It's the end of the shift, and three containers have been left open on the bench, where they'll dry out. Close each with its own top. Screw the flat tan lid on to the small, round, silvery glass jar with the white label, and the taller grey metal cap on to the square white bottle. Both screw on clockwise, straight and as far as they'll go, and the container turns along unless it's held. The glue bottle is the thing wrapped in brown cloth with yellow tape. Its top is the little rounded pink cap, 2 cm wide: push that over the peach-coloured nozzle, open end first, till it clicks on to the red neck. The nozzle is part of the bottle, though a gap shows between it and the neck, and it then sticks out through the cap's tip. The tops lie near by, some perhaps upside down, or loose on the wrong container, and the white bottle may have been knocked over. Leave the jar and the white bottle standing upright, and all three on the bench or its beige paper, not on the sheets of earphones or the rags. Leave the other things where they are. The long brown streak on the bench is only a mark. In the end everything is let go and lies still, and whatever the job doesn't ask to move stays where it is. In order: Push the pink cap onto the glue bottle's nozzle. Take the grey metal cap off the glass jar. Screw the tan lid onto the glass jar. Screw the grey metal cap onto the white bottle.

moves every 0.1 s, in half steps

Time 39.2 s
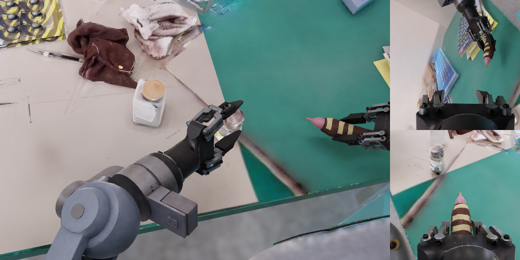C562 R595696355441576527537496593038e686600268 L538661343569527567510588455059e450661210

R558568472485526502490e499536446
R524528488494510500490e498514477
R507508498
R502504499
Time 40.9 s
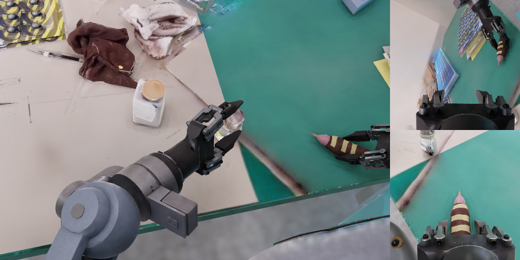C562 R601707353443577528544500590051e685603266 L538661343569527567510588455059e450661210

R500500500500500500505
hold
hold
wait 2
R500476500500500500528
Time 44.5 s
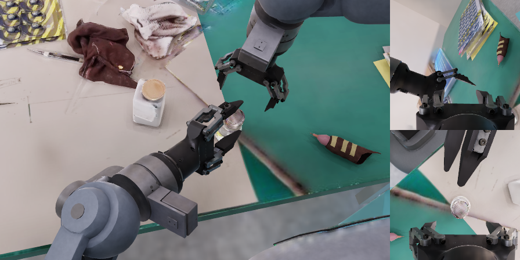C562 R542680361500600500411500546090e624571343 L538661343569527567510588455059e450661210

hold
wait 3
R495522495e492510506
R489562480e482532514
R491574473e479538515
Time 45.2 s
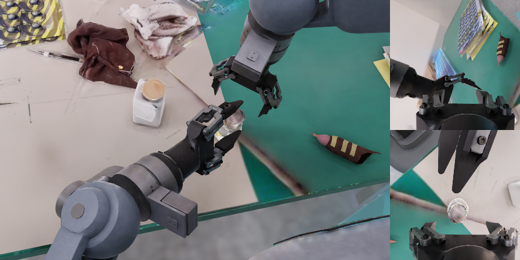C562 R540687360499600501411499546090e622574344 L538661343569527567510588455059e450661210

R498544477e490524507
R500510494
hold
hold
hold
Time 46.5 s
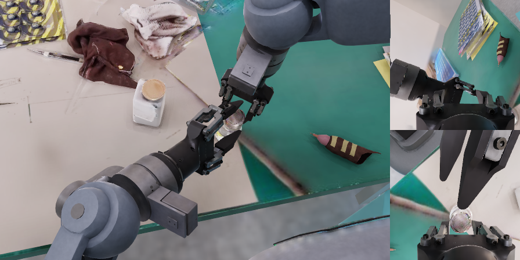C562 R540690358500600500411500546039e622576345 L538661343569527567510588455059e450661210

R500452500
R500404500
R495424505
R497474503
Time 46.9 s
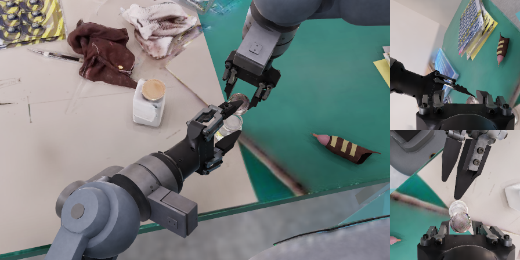C562 R540678358499600501411499546039e624571343 L538661343569527567510588455059e450661210

R504502495
hold
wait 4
R508508515e508508500
R537532554501500504490e534530497
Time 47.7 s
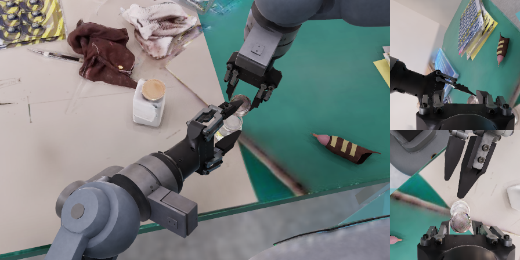C562 R541679360499600500411499545039e626572343 L538661343569527567510588455059e450661210

R580564599502502507490e565556489
R632590616e583570478
R665602602499504498490e583570471
R664594573498504493490e571560468
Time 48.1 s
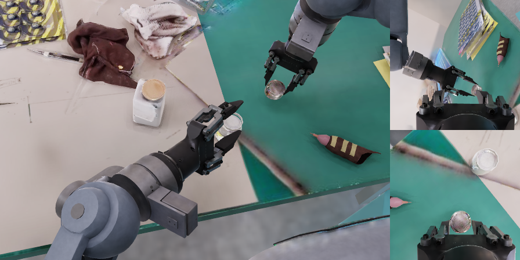C562 R568697380498600501411498545039e640584339 L538661343569527567510588455059e450661210

R618564539500504494490e546538477
R548528513e519514491
R505504504
R497500503
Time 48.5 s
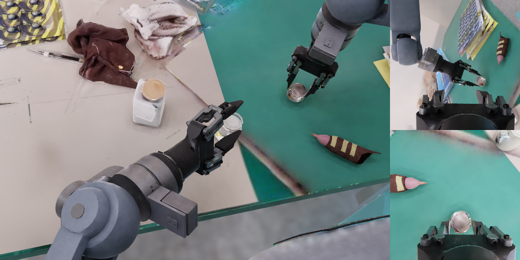C562 R579702383500600501411500546039e645588336 L538661343569527567510588455059e450661210

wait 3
R498516501
R499532502
R501524498
R504510499
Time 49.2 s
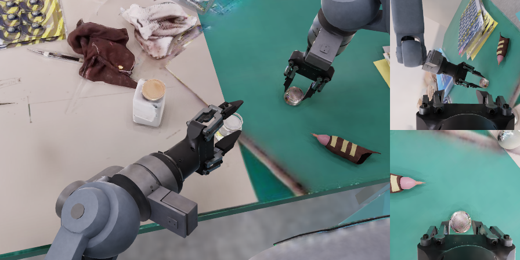C562 R578706383500600501411500546039e644590337 L538661343569527567510588455059e450661210

R502500501500500500515
R499500502500500500515
R499500502500500500513
hold
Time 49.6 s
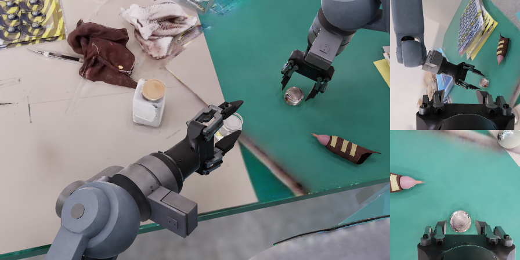C562 R578706383500600501411500546053e644590337 L538661343569527567510588455059e450661210

hold
hold
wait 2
R500480500500500500528
R500460500500500500528
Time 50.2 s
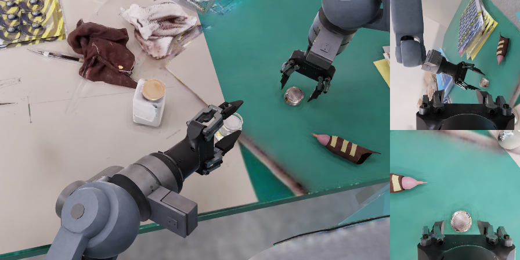C562 R579704383500600500411500546068e644589337 L538661343569527567510588455059e450661210

R498446501499500502529
R498446501499500502515
R499468502500500500507
R498488501
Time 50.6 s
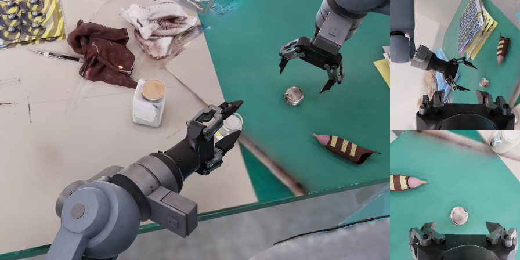C562 R578696384500600500411500546090e646585336 L538661343569527567510588455059e450661210

hold
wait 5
R488496507502502499500e490500506
R445484524507506498500e460500524
R387466539509510496500e417502545
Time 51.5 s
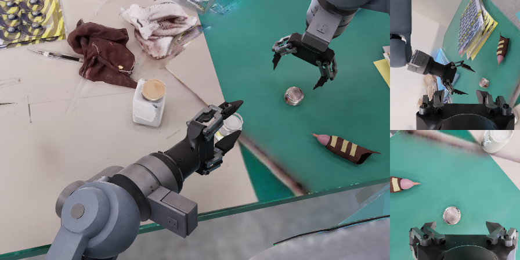C562 R571694386502600503413500549090e639586339 L538661343569527567510588455059e450661210

R332454536511514499500e378506557
R295448513508518500500e352510554
R278446477501520502500e336514543
R275448441496520505500e337516527
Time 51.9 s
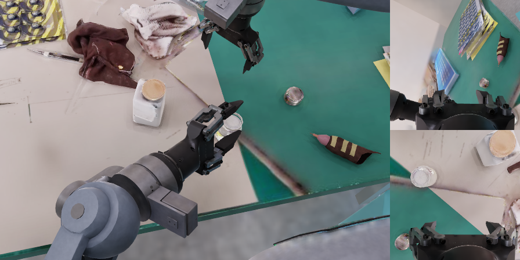C562 R530683385503600506420498560090e611587348 L538661343569527567510588455059e450661210

R300456419492520506500e354516511
R343468417490514506500e384514501
R407480445493510504500e430510497
R466492480498506501500e473506499
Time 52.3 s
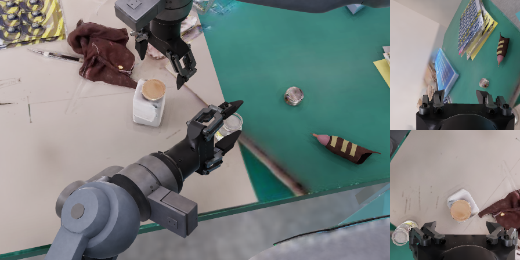C562 R503677371500600501426499567090e590589349 L538661343569527567510588455059e450661210

R496500501
R501502504
hold
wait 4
R493518494e494510500
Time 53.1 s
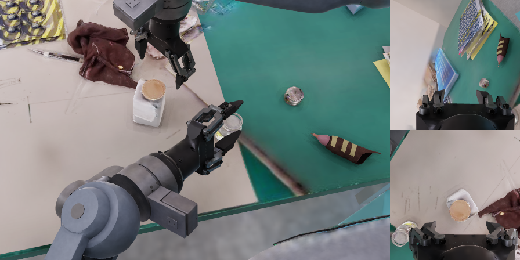C562 R502678371500600501426499568090e589590349 L538661343569527567510588455059e450661210

R484550483e484524498
R483560479e482528497
R494538486e490518499
R499510498
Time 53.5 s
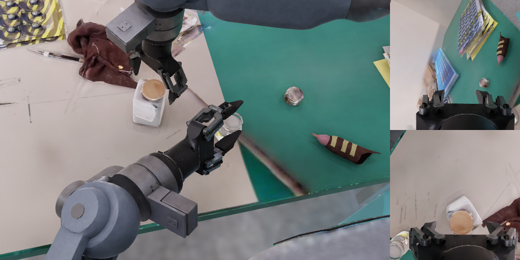C562 R500686368500600501426500567090e587594349 L538661343569527567510588455059e450661210

hold
hold
hold
R499498502500500500460
R500500500500500500460
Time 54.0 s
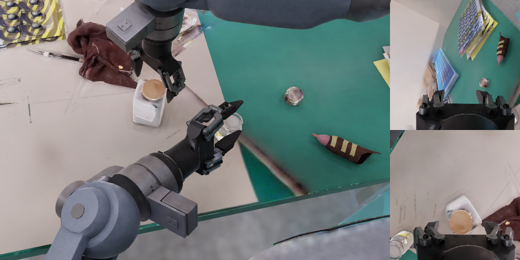C562 R500686369500600501426500568071e587594349 L538661343569527567510588455059e450661210

R500500500500500500460
R500500500500498500460
R500498500500498500460
R500498500500500500460
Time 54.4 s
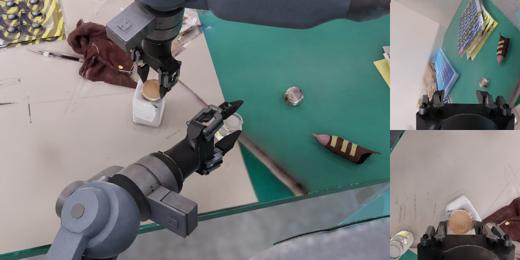C562 R500686369500600501426500567046e587594349 L538661343569527567510588455059e450661210

R500500500500500500460
R500500500500500500460
R500460500
R500420500
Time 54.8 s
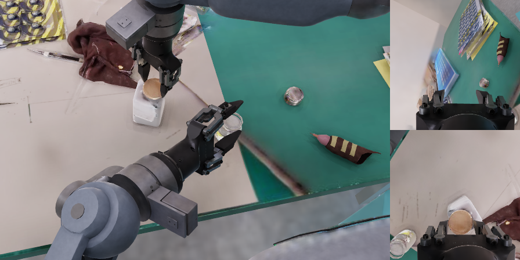C562 R500681368501600500426500567046e587592349 L538661343569527567510588455059e450661210

R497436503
R499478504e501472498
R504504499e500486500
R503500505
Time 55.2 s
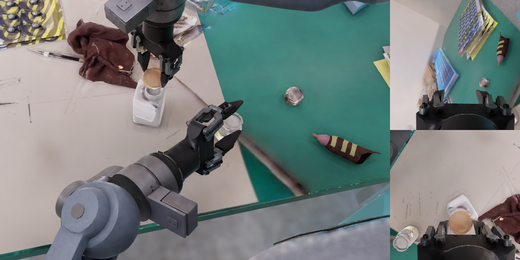C562 R500676369500600501426500567046e587586349 L538661343569527567510588455059e450661210

hold
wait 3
L498508501496500499500e499500504
L495524509486498492500e497502510
L490548520474494482500e499506518
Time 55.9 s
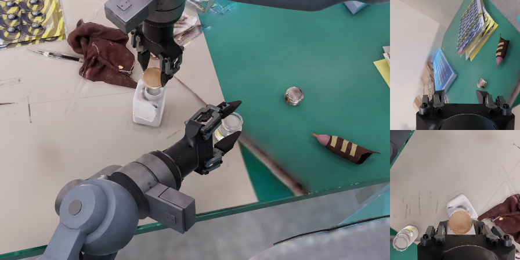C562 R500676369500600501426499567045e587586349 L537663343570528566515584449059e450662212

L489572526461492475500e499508525
L488590530452490470500e500512531
L487596532447488467500e500512537
L486598529444488463500e499512539
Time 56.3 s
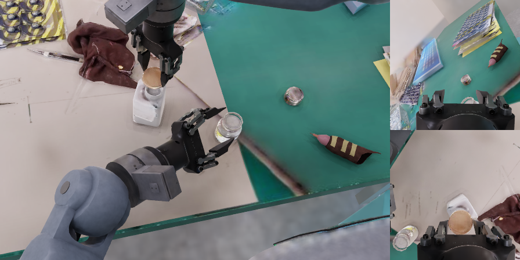C562 R500676369500600501426499567045e587586349 L536680349573533560536556425059e449664218

L486594527444490463500e499510539
L487588523446490464500e499510539
L488574520451490468500e500508535
L489560516458490472500e500506529
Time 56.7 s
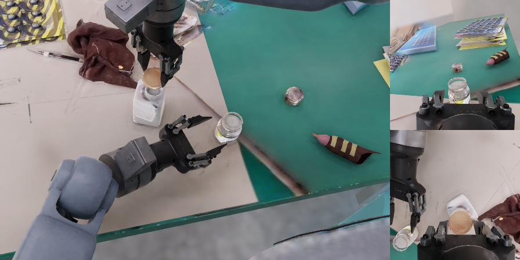C562 R500676369500600501426500567045e587586349 L534695352578534553551514415059e449665225

L492542512469492479500e500504523
L496528507480496488500e502504515
L499512504493500496500e502502509
hold
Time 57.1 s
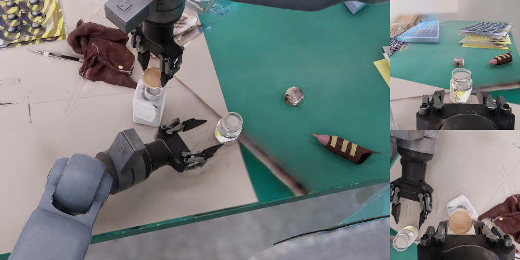C562 R500676369500600501426500567045e587586349 L533699354579534551554500416059e449666228

hold
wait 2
L519508507501500498510
L531512515501500498510
L533514515498500499508
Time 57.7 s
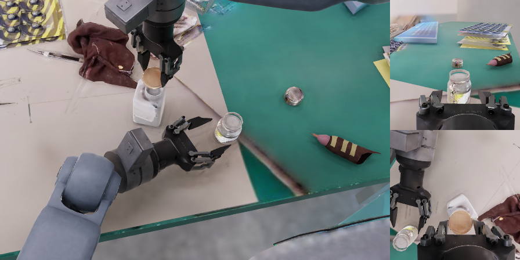C562 R500676369500600501426500567045e587586349 L537701355580533550553500415068e451667230

L516508511
L512508510
L514510510
L516508511
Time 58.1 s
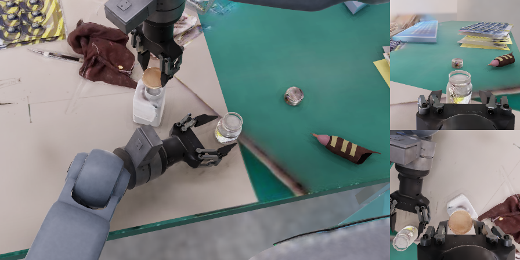C562 R500676369500600501426500567045e587586349 L540702357580534550553500415069e453669232

L510508509
L508506508
L509506507
L509506507
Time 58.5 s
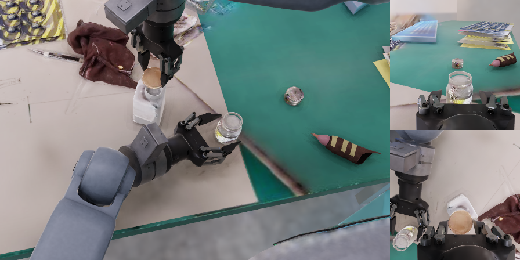C562 R500676369500600501426500567045e587586349 L542703358580534550553499415069e455670234

L507506506
L507504506
L503504505
hold
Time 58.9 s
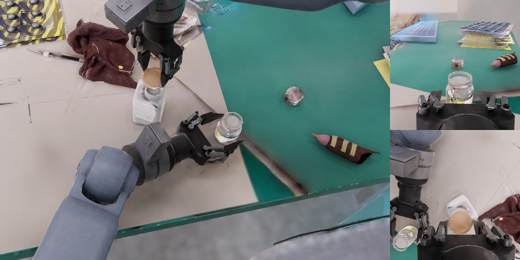C562 R500676369500600501426500567045e587586349 L543704359580534550553499415069e456670235

hold
hold
hold
L500500500502500501460
